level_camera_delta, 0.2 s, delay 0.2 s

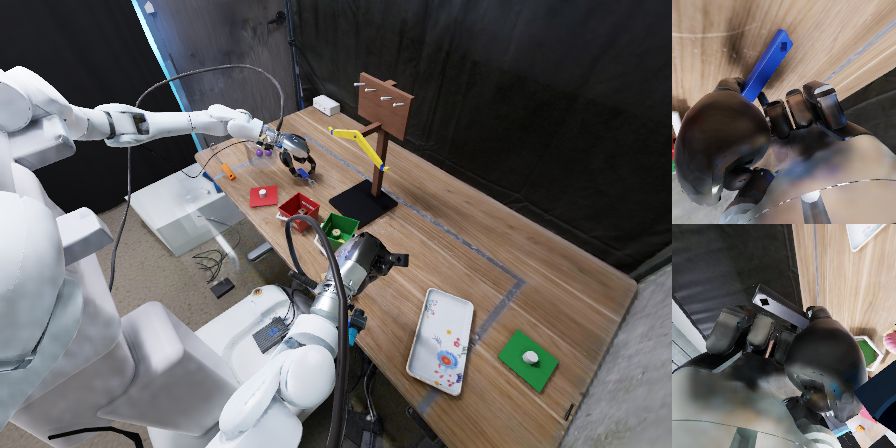R 90 499 327, 72 58 38, -6 60 -80, 22, tips -21 -145 243, -21 -179 244, -5 -142 145, 21 -138 143, 37 -147 131. L -130 709 850, 15 98 -12, 90 -8 44, 23, tips -41 151 229, -42 185 228, -20 155 132, 0 156 130, 15 166 116. Camera 750, -1 76 65, 100 1 0

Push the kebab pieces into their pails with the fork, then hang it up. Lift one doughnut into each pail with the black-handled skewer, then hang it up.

R525516464503524525478t500500500 L500529495500500501477t500500500i500501500m500500500r500500500
